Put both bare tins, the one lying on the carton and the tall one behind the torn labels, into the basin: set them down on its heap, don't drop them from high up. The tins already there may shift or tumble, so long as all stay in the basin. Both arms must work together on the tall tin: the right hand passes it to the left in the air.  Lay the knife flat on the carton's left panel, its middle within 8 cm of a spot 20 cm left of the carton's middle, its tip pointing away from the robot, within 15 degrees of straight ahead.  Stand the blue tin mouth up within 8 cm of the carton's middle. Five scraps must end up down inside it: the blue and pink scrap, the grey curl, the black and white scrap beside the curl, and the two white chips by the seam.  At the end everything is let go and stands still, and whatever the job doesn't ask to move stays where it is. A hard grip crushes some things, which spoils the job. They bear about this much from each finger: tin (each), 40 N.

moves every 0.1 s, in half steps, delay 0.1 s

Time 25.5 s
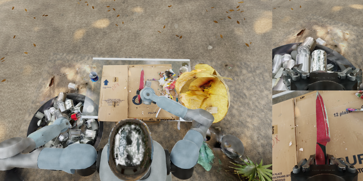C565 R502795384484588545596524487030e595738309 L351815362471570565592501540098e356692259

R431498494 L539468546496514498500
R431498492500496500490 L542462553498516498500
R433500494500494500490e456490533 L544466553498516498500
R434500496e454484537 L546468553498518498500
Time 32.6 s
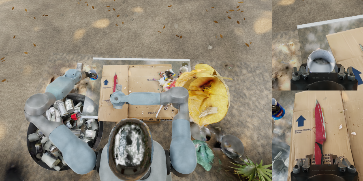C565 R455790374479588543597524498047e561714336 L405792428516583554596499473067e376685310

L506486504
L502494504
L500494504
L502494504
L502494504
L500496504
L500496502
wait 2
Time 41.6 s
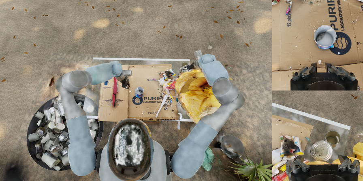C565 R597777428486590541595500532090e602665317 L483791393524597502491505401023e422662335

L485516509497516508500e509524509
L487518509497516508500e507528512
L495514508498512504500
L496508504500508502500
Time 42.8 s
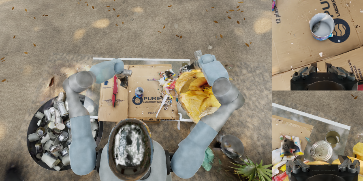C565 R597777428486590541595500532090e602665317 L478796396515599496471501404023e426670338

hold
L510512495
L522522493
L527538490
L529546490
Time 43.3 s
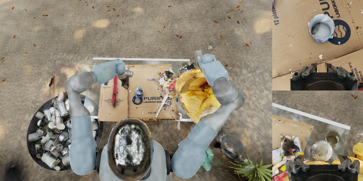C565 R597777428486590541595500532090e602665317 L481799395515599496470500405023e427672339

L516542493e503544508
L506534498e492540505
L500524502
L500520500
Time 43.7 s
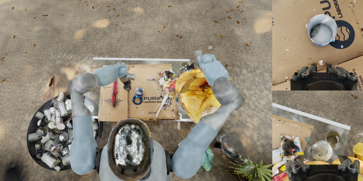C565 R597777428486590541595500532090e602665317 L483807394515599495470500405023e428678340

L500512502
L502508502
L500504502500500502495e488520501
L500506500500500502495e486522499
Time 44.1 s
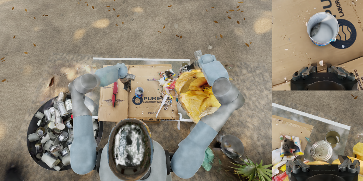C565 R597777428486590541595500532090e602665317 L483809395514599496470500405022e428681340

L502506498498500500494
L500508498500500500494
L500508498500500500494
L500506496500500500494
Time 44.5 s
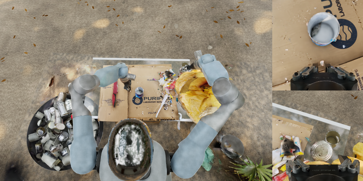C565 R597777428486590541595500532090e602665317 L484809395515599495470500405015e427683340

L498506496500500500495
L498506496500500500495
L498506498500500500495
L498506498500500500495
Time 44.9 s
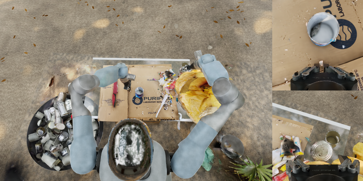C565 R597777428486590541595500532090e602665317 L484809395515599495470500405010e426682340

L500492498500500500495
L500478498500500500495
L500456500500500500507
L502440502e480474493
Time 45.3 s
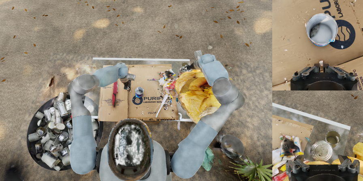C565 R597777428486590541595500532090e602665317 L483807394515599495470500405010e426681340

L508436499e479474491
L514438497
L512450497
L508460499
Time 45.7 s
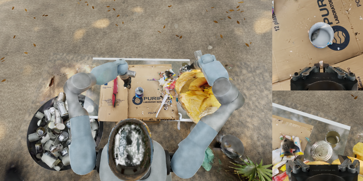C565 R597777428486590541595500532090e602665317 L485795394515599495470500405010e423676339

L504478498
L502490498
hold
hold
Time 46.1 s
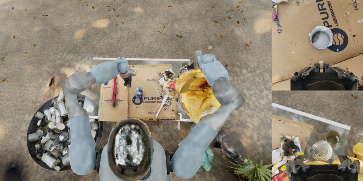C565 R597777428486590541595500532090e602665317 L485792394515599495470500405010e423673338

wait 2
L516494495500498502500
L533490490500494504500
L555484482502494506500
L563482482502492506500
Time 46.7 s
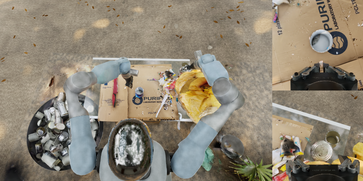C565 R597777428486590541595500532090e602665317 L489791392513599496473499404010e425672338

L567486480502492506500
L565494482502492506500
L547522487502494504500
L530546492
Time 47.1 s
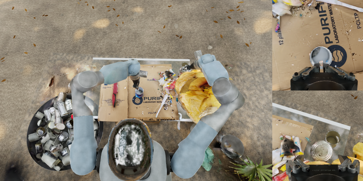C565 R597777428486590541595500532090e602665317 L501789389509600498479500402010e433672340

L508566495
L502568498
L496556502
L496540502
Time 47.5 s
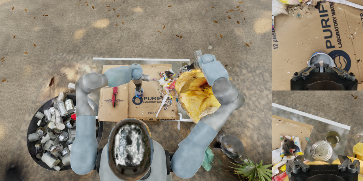C565 R597777428486590541595500532090e602665317 L504800388509600498480500402010e436678341

L498520504500500500514
L498508502500500500508
L500502502500500502505
hold
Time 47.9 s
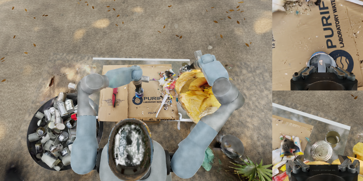C565 R597777428486590541595500532090e602665317 L504804388508600498481500402018e437681342

hold
L496502502
hold
hold
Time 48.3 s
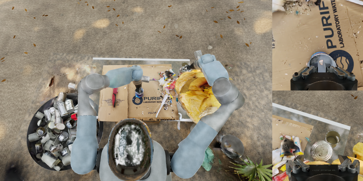C565 R597777428486590541595500532090e602665317 L504804388508600498480500402018e438681342

L500486500
L500470500
L500450502
L504440500
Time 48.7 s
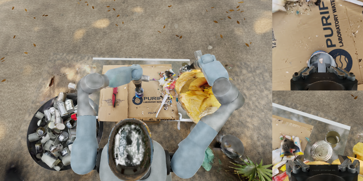C565 R597777428486590541595500532090e602665317 L503799388507600498481499402018e437678341

L506436500500500498515
L506436500500500498515
L504448500502500500511
L504460500
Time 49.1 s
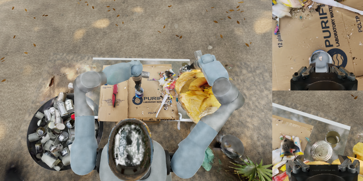C565 R597777428486590541595500532090e602665317 L503789388508600498481500402030e435672340

L504480496
L502492500
L502498498
L504498498
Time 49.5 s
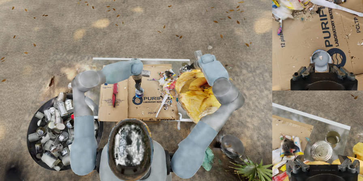C565 R597777428486590541595500532090e602665317 L504785388508600499481500402031e435669339

L504498498
L504498498
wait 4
L484502507500504498500
L469504514498506498500
L445508524498508498500
L438510530500510498500
L432514533500510498500
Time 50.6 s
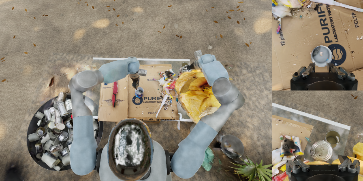C565 R597777428486590541595500532090e602665317 L496786391510599497474500403031e431670339

L436512530500510496500
L436512530500508496500
L434514530500508498500
L436520528498510498500
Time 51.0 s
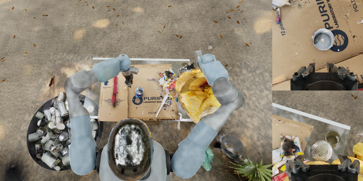C565 R597777428486590541595500532090e602665317 L484788397512599496466500406031e425672338

L440520528498508498500e474532500
L457516521e478526499
L471514514500504498500
L475514512500506498500
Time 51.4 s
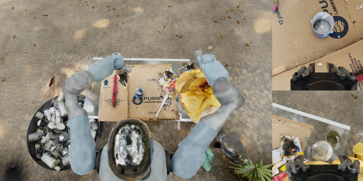C565 R597777428486590541595500532090e602665317 L476790400513599494462499407031e421676338

L469516514500504498500
L471516512
L479512509
L482510507500502500500
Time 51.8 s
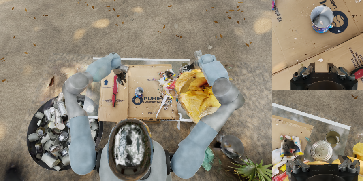C565 R597777428486590541595500532090e602665317 L472793403514599494459500409031e420678338

L484510505
L482510505
L484510505500502500500
L484510505
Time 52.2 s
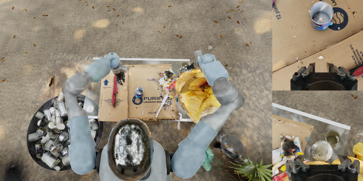C565 R597777428486590541595500532090e602665317 L470794404515599494458500409031e420679338

L484510505
L488506503
L492504503e494514500
L492504501e494512500
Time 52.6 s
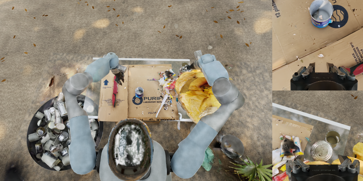C565 R597777428486590541595500532090e602665317 L468795404514599494457500410031e419680338

hold
hold
hold
hold
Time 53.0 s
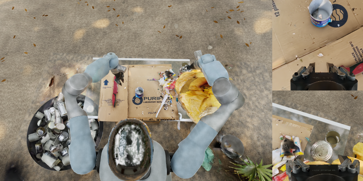C565 R597777428486590541595500532090e602665317 L468795404514599493458500409031e419681338

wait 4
L510512497500504500500
L520522493
L529538486498506500500
L527546486498506502500
L517542491
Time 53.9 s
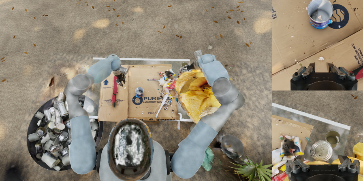C565 R597777428486590541595500532090e602665317 L472802403514599493454500411031e421684339

L506532498
L498522502
L500518500
L502512500e494516498
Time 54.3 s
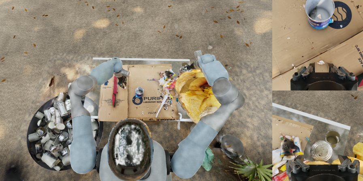C565 R597777428486590541595500532090e602665317 L473807402513599492454499411031e423688340

L502508500e492514499
L504506498500500498495
L502506496500500498495
L502508496500500500494
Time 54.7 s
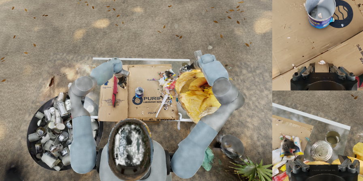C565 R597777428486590541595500532090e602665317 L473807403514599493454500411030e423690340

L502508496500500500494
L502508496500500500494
L502504496500500500494
L502504496500500500494
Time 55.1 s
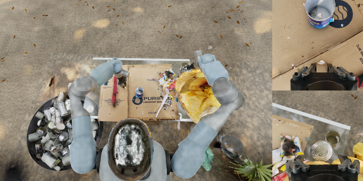C565 R597777428486590541595500532090e602665317 L473807403514599493454500411024e422690340

L502504496498500500494
L502504498500500500494
L502504498500500500494
L502490496500500500495
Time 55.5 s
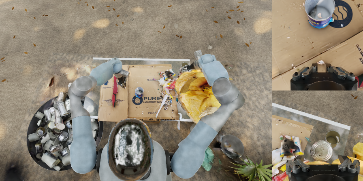C565 R597777428486590541595500532090e602665317 L473807402514599493454500411020e422689340

L502476496500500500495
L504454498500500500507
L506442500
L512436499
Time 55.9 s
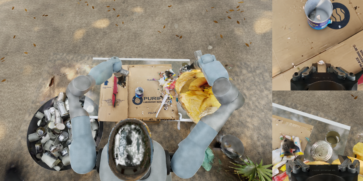C565 R597777428486590541595500532090e602665317 L472801402514599493454500411020e421685339

L514438497
L512450495
L510460495
L506478496
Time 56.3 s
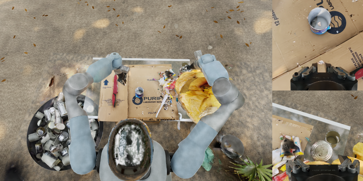C565 R597777428486590541595500532090e602665317 L474792402514599493454500411020e419680338

L506490498
L504498498e496508500
L504498496
L504500498
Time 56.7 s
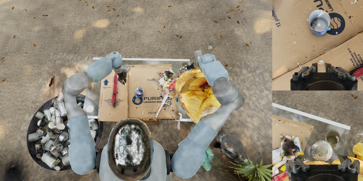C565 R597777428486590541595500532090e602665317 L474790402514599493454500411020e419679338

hold
hold
hold
hold
hold
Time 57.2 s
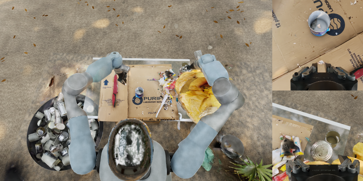C565 R597777428486590541595500532090e602665317 L475790401514599493454500411020e419680338

hold
L516498493500496502500
L531496486500492502500
L555492476500490502500
L560490474502486502500
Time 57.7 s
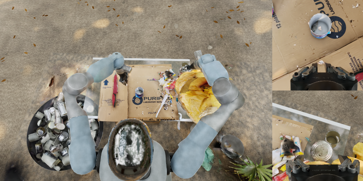C565 R597777428486590541595500532090e602665317 L478790400513599493459499409020e420679338

L566490470502486504500
L564490468502486504500
L566490470502488502500
L564490470502486502500
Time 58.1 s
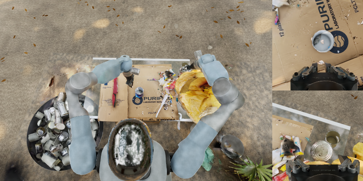C565 R597777428486590541595500532090e602665317 L491788393510599496471499404020e425677339

L562498472502486504500
L562504472500488504500
L543530479500492502500
L523554488
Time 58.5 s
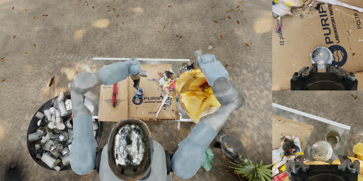C565 R597777428486590541595500532090e602665317 L502789389508600498479500402020e430678340

L506566494
L502566498e520528505
L498552500e518516503
L496538500
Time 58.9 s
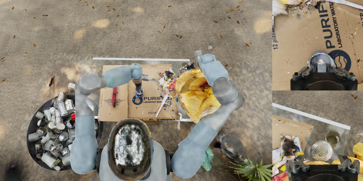C565 R597777428486590541595500532090e602665317 L504800388509600498480499402020e433684341

L498518502500500500514
L500506500500500500508
L498500502500500500505
hold
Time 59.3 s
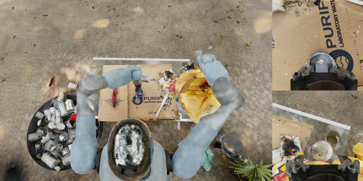C565 R597777428486590541595500532090e602665317 L504804388509600498480499402028e434685342

hold
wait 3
L500486500
L500470500
L500452500
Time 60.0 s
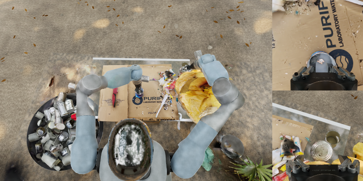C565 R597777428486590541595500532090e602665317 L503802388508600497480499402028e434684341

L502442500
L504438500
L504438502e501448492
L502450500e503454492
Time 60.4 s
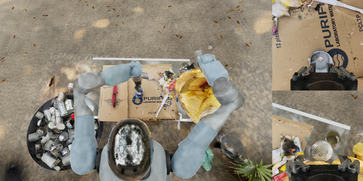C565 R597777428486590541595500532090e602665317 L504790388509600497480499402028e433676340

L498462502
L498484498
L498494500
hold
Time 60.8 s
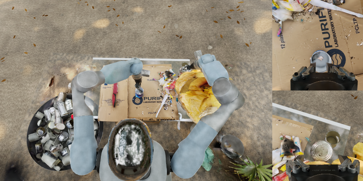C565 R597777428486590541595500532090e602665317 L504785388509600498480499402028e432671339

hold
hold
R499514508498502498500 L496496504505496492540
R497526516494506496500 L495492508511492483540
R496542524492508497500 L493486509517490477540
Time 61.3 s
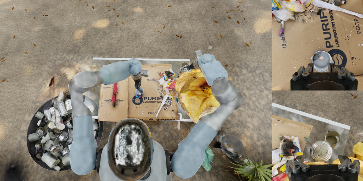C565 R597779429488591539595500530090e600667320 L502784390514599502483505402056e426671338

R498548528492510497500 L496484506518490471540e412494474
R503552518496508498500e460538537 L494486502518488469532e412494470
R505548510e474530524 L488486505520488473520
R512540499 L492486503518490471508
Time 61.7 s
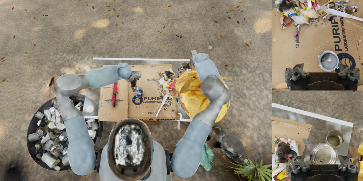C565 R595788433490592537597500526090e594673326 L501781393531594517493520402095e411672334

R506532498 L498486502518490469500
R502514500500500500460 L496486504518488469500e432518464
R502504500500500500460 L496486502518488469500e440518464
R500500502500500500460e483494509 L490488505518488471500
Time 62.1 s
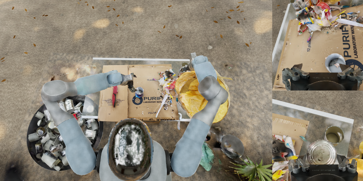C565 R596793433491593537597500525078e592676328 L500777396548581533508534406099e396677326

R500500502500500500460e481494509 L490490505518488471500
R502500500500498498460 L494488504518490471500
R504500500500500500460 L494486506520490469500
R493488509 L493486509520488469500
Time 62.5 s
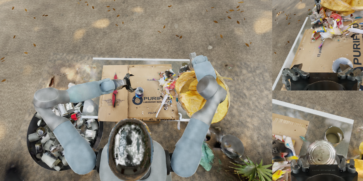C565 R597793433491593537597499526074e590675329 L497773399562561550526545414099e384685319

R483476515 L492490507518486471500
R485454517e478468505 L494488506516488471500
R491438513504500502490e488454497 L492488507516490471500
R498432506506500500490 L490492507513490479500
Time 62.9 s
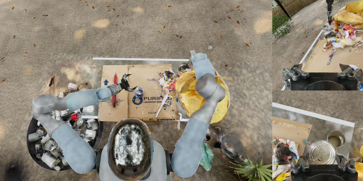C565 R594787435490592537597500526074e589672329 L496770401567542561541548422099e380692314

R498436500506498502490 L492498507509492485500
R488438497510496503490 L496492506509494487500
R486442497512494503490 L494494506507496489500
R486464495506494504490 L496496504503498492500
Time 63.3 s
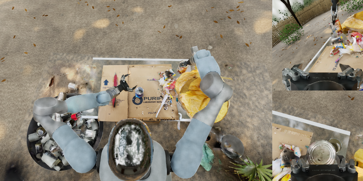C565 R593774436488590543596499527074e591663325 L495769402568530567550549428099e379697313

R486474497506494504490 L496496506504496494500
R488476497510494503490 L496496506504496494500
R488474497510496501490e499470486 L498496504504498494500
R488482495506496502490e493474492 L498496504504498496500
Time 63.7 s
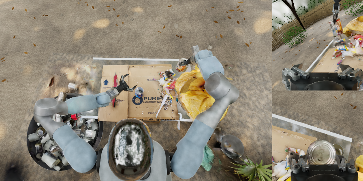C565 R590768436484586548595500531074e593658321 L494768403568525569553548430099e378699312

R490486497504496502490 L498496504
R496488496 L500496504504498496500
R500490496504498502490 L500494504504498496500
R498490498 L498500502502498496500
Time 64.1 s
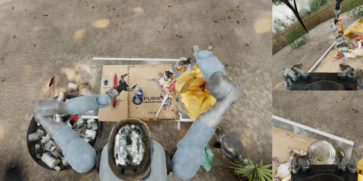C565 R587764436482584551594500534074e594654319 L494768403568522570555548432099e378700312

R500492496504498500490 L498496504
R496490498 L498498504504498496500
R498492498502498502490 L500496504
R502496498
